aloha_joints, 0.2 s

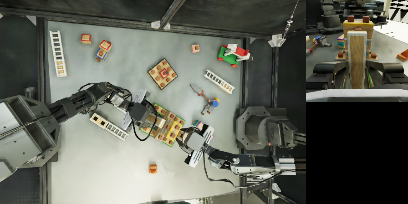R joints 10 3 33 -36 36 66, -4 -67 82, 26 44 -86, -87 50 0, 31. L joints 31 20 42 -108 64 153, 55 34 77, -47 -84 -27, -87 49 3, 31. Camera 144 198 711, -3 -24 -97, 1 -97 24
[0.541, 0.349, 0.734, -1.878, 1.112, 2.664, 0.57, 0.176, 0.045, 0.585, -0.621, 0.627, 1.161, 0.57]

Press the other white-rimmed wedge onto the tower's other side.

[0.530, 0.351, 0.730, -1.894, 1.115, 2.684, 0.00, 0.176, 0.045, 0.585, -0.621, 0.627, 1.161, 0.00]
